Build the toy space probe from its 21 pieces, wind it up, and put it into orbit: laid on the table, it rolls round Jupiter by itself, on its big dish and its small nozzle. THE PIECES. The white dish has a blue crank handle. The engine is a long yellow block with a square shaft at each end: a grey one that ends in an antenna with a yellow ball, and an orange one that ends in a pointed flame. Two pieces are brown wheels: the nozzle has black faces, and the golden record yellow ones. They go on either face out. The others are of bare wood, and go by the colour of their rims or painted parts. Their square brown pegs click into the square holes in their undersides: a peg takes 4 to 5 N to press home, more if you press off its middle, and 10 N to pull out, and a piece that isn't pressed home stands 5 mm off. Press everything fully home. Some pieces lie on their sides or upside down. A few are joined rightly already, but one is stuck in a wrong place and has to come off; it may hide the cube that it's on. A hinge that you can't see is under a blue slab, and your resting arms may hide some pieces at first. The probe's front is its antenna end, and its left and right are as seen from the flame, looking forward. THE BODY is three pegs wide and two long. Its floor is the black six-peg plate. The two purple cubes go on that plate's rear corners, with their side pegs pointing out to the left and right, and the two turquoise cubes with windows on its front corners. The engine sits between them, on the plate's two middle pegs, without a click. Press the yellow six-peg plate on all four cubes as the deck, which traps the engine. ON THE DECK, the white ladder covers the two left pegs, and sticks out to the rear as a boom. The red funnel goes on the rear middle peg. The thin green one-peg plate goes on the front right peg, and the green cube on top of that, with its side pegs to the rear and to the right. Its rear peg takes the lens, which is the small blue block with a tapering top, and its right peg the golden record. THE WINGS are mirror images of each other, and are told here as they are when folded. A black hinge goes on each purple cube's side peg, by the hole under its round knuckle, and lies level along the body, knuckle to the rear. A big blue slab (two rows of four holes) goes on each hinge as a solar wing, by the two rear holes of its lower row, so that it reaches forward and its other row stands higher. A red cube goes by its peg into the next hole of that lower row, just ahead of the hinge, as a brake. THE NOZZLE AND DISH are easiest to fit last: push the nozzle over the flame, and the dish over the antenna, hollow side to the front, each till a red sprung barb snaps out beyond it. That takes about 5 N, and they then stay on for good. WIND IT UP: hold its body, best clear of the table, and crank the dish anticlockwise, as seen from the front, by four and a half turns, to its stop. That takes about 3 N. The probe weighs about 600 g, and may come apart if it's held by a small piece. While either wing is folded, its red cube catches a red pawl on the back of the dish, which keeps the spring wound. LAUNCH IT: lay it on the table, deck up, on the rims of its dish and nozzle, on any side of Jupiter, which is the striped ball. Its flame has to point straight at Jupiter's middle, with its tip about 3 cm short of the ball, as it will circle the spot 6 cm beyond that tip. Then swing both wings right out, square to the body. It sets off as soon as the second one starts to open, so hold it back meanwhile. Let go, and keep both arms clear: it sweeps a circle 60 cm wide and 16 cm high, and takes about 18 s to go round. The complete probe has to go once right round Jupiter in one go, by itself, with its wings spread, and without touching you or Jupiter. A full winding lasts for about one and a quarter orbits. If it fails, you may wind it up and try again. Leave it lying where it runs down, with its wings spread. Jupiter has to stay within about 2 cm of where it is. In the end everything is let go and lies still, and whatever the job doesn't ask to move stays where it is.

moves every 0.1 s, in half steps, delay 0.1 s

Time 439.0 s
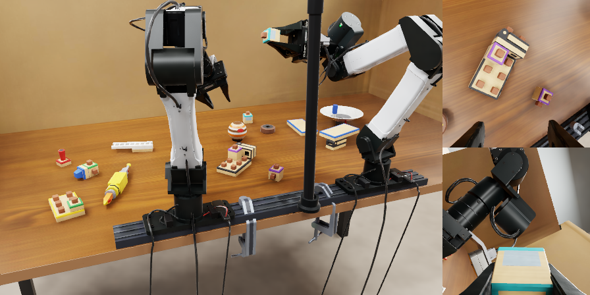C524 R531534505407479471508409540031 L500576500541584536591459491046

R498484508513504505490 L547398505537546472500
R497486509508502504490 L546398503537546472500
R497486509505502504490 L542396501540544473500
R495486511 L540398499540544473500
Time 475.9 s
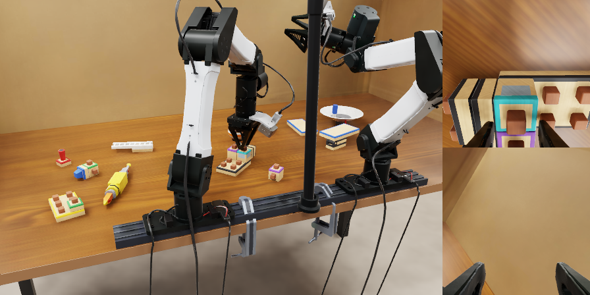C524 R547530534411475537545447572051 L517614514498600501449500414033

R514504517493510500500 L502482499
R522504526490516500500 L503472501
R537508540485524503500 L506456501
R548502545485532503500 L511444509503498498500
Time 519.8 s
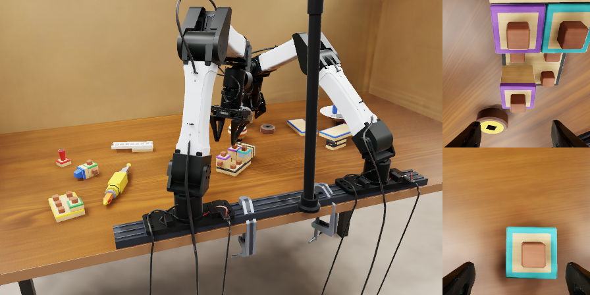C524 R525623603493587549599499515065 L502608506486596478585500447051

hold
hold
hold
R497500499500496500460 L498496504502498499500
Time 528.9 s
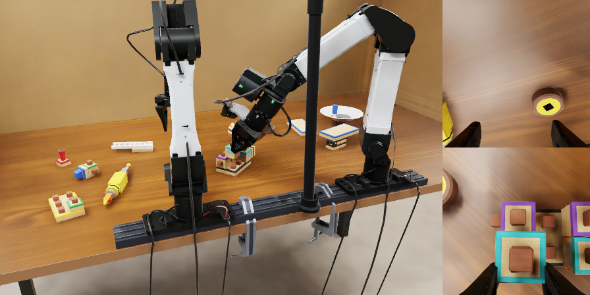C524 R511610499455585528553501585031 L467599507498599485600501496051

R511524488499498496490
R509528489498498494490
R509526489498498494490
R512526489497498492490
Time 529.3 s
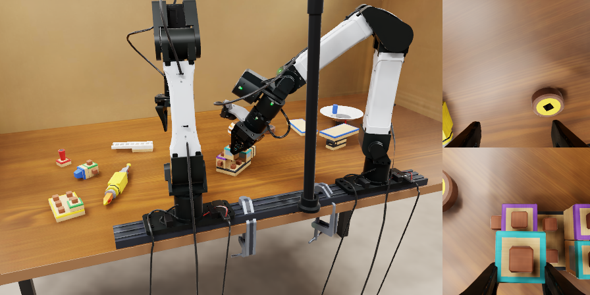C524 R510611499454584528553501585031 L467599507498599485600501496051

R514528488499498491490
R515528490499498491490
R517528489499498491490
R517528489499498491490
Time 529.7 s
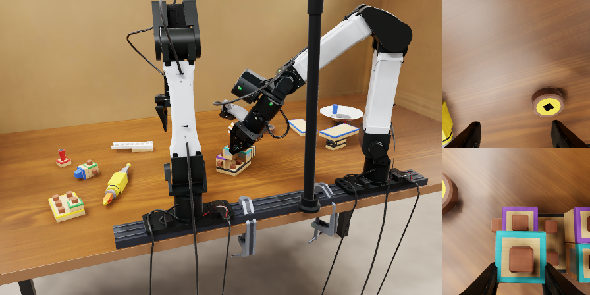C524 R509611499454584528553500585031 L467599507498599485600501496051

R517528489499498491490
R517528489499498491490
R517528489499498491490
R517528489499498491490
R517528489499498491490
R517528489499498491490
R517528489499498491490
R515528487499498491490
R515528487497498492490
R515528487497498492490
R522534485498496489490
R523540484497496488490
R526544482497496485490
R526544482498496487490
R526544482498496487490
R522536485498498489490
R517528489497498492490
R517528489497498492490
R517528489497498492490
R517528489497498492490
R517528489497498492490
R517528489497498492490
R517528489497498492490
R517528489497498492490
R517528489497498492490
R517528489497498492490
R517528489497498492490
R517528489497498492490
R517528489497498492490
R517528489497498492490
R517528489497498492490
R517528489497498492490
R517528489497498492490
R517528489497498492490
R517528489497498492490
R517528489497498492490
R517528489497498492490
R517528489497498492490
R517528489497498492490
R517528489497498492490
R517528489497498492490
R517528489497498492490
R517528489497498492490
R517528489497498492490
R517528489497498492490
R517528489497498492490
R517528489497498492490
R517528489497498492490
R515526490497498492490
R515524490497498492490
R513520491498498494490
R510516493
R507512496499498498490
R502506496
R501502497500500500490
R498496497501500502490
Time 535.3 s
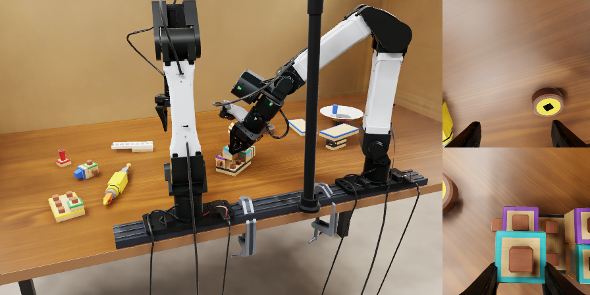C524 R509611499454584528552500585031 L467599507498599485600501496051

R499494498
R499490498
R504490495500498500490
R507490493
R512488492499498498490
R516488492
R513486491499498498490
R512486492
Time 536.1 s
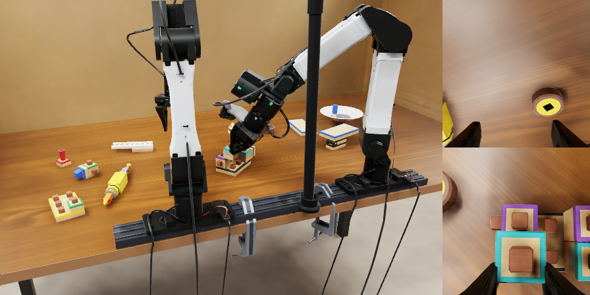C524 R510611499455585528552500585031 L467599508498599485600501496051

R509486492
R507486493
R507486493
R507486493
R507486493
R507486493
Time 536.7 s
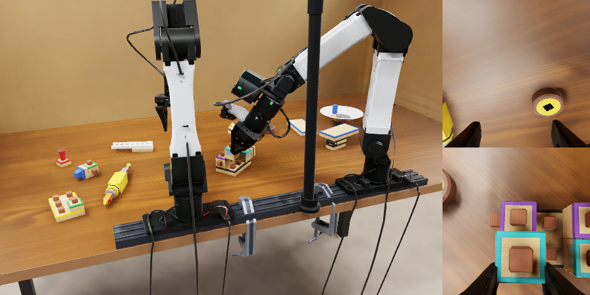C524 R511611499456585528552499585031 L467599508498599485600501496051

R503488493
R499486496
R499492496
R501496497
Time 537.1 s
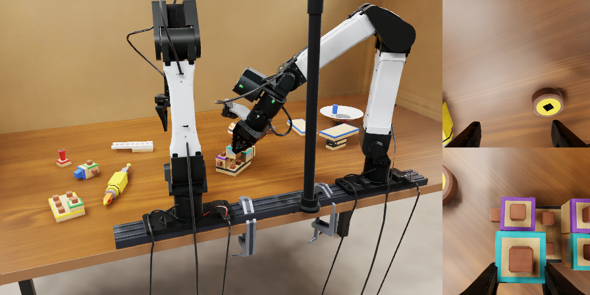C524 R511610499456585527552500585031 L467599508498599485600501496051

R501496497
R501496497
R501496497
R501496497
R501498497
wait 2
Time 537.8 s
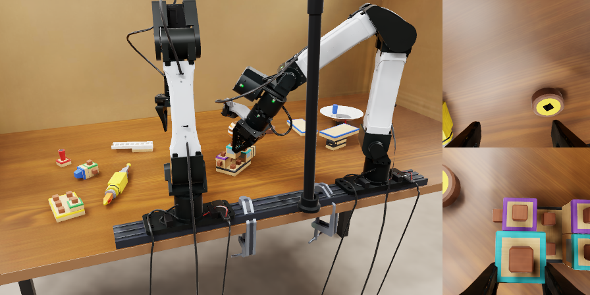C524 R511609498455585527552500586031 L467599508498599485600501496051

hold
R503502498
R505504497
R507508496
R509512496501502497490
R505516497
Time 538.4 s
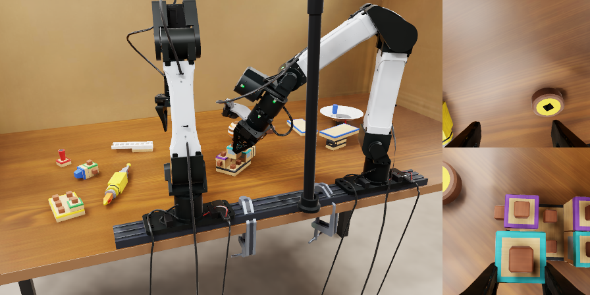C524 R512610498455585527551500586031 L467599508498599485600501496051

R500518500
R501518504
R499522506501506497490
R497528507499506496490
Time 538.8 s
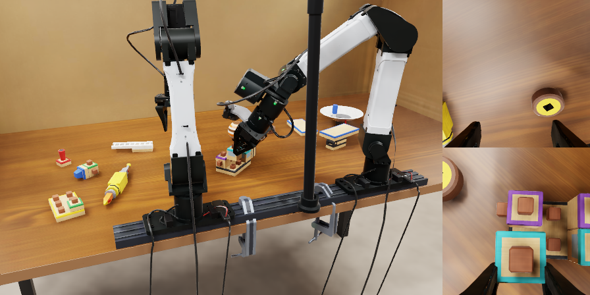C524 R512611497455585526550500586031 L467599508498599485600501496051

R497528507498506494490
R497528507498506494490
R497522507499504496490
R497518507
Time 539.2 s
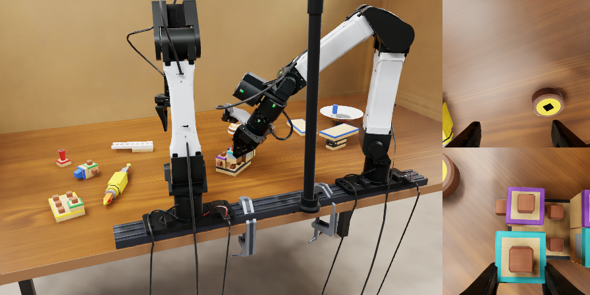C524 R512612497456586526551500586031 L467599508498599485600501496051

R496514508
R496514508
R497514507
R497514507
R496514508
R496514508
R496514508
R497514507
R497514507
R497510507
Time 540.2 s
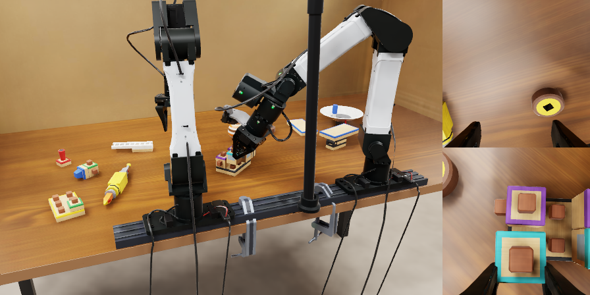C524 R512614497457586526551499586031 L467599508498599485600501496051

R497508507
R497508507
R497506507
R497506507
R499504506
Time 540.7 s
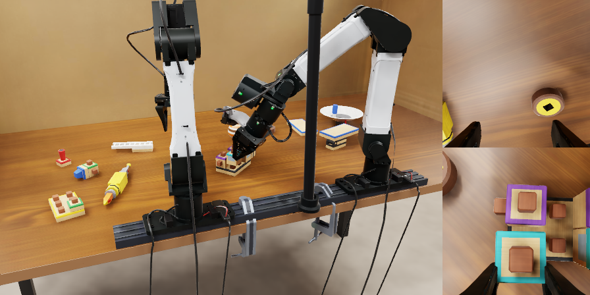C524 R512614497457586526551499586031 L467599508498599485600501496051

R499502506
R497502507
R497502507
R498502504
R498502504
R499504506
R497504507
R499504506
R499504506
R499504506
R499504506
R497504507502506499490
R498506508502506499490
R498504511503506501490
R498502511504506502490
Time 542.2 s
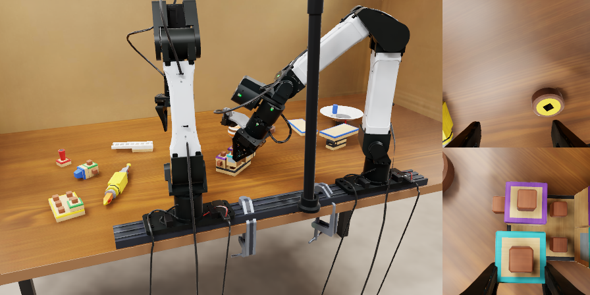C524 R511615497458587526551499586031 L467599508498599485600501496051

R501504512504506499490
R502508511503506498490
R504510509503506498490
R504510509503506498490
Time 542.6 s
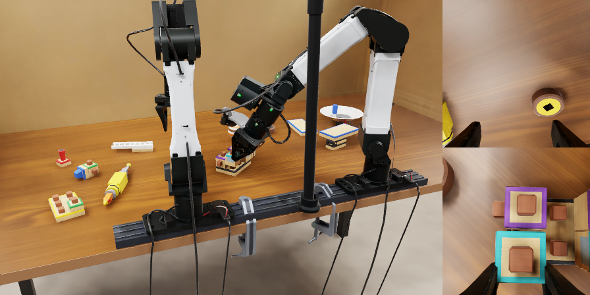C524 R511615497457586527552499585031 L467599508498599485600501496051

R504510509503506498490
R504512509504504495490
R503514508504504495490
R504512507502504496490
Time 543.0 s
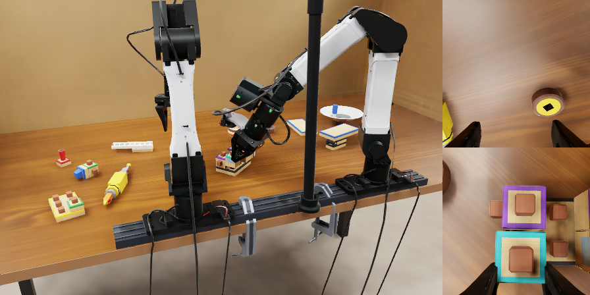C524 R511616498458587527553499585031 L467599508498599485600501496051

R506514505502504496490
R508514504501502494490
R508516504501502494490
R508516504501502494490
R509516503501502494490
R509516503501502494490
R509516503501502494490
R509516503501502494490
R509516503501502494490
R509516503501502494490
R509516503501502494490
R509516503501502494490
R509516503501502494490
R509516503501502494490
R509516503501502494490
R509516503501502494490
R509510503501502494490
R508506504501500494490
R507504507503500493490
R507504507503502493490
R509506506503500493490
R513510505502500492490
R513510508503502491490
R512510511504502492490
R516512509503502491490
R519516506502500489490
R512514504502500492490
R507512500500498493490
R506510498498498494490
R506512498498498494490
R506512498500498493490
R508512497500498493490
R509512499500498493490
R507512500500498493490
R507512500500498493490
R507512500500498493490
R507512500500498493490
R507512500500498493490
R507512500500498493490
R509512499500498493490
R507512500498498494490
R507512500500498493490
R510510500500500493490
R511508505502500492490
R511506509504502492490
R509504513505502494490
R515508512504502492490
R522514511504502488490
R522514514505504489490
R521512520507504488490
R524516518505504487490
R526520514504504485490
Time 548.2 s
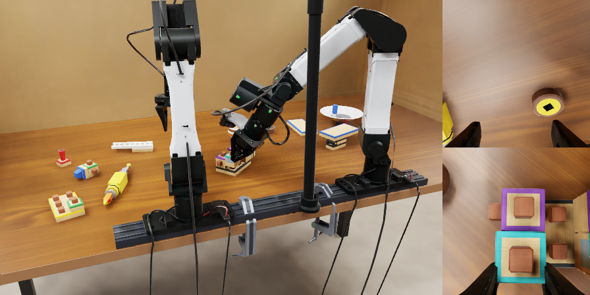C524 R511617498459587528554498584031 L467599508498599485600501496051

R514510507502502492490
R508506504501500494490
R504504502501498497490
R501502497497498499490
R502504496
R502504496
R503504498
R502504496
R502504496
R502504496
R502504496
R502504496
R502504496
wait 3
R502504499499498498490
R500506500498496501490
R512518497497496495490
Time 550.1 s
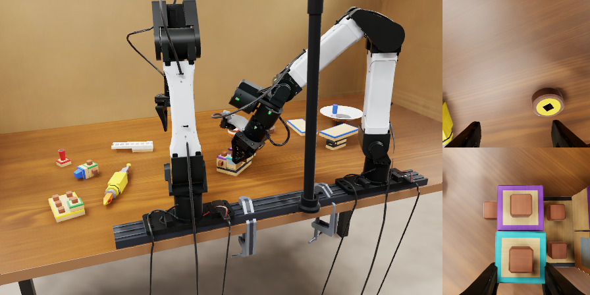C524 R511618498460587529554497584031 L467599508498599485600501496051

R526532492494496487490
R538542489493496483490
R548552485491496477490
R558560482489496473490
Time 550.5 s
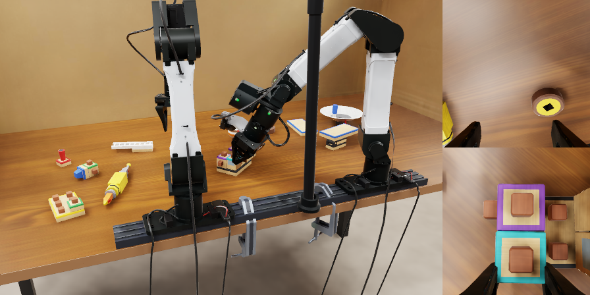C524 R511618498460587528553497585031 L467599508498599485600501496051

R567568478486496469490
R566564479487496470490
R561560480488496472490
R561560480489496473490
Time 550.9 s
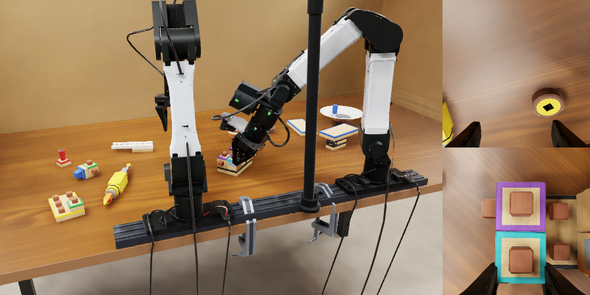C524 R512619498461588527552497585031 L467599508498599485600501496051

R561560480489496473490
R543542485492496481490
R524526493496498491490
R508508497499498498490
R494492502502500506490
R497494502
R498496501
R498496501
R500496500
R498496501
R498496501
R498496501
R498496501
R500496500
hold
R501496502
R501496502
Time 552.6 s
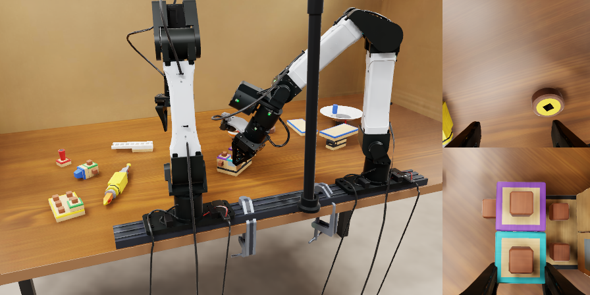C524 R512619498461588527552497585031 L467599508498599485600501496051

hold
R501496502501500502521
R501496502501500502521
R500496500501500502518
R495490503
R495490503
